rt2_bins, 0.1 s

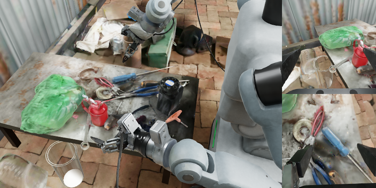R 508 -117 167, 47 -4 -88, -6 -100 1, 77. L 421 331 246, 93 -26 -26, -27 -96 -4, 101. Camera 169 717 859, 21 -66 -72, -95 -31 0

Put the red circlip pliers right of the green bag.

0 135 132 121 128 124 117 111 128 128 128 128 128 128 0
